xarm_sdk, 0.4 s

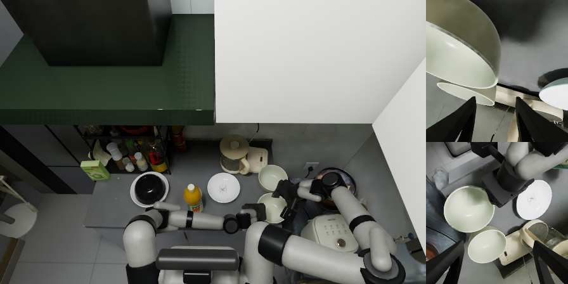R 279 -287 328, 11 34 -94, 40 85 35, 69. L 326 -220 114, 57 -26 -78, 7 96 -27, 39. Camera -108 -43 1290, 56 2 -83, 1 -100 -2
right.set_servo_cartesian([279.1, -287.2, 328.0, 159.4, -2.4, 155.8])
right.set_gripper_position(647)
left.set_servo_cartesian([326.1, -220.4, 114.5, -160.7, 34.5, -172.9])
left.set_gripper_position(373)

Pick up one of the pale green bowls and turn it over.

right.set_servo_cartesian([279.1, -287.1, 327.8, 159.4, -2.4, 155.7])
right.set_gripper_position(655)
left.set_servo_cartesian([338.8, -229.4, 81.1, -160.3, 34.6, -172.9])
left.set_gripper_position(375)
